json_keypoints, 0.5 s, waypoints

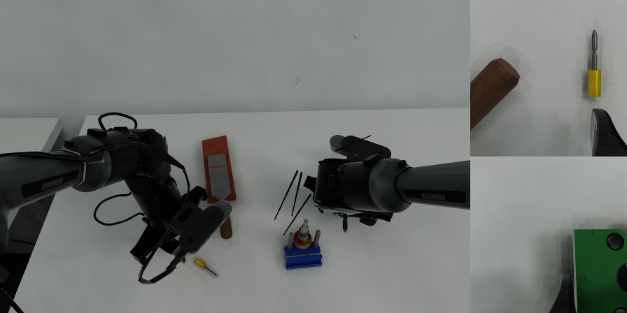R 399 -163 35, 47 -33 -82, -55 -84 2, 58. L 307 131 50, -11 -14 -99, -78 62 0, 22. Camera 25 29 580, 67 2 -74, -2 -100 -5
{"right": {"points": [342.4, -123.6, 133.1, 420.2, -130.3, 34.0, 377.8, -195.1, 35.4]}, "left": {"points": [319.8, 146.9, 167.9, 290.7, 143.6, 49.7, 323.4, 117.7, 49.7]}}

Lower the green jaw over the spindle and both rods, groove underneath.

{"right": {"points": [349.5, -127.4, 121.9, 429.1, -131.0, 24.1, 386.8, -196.7, 23.2]}, "left": {"points": [319.6, 146.9, 168.0, 290.3, 143.8, 49.7, 323.8, 117.3, 49.8]}}
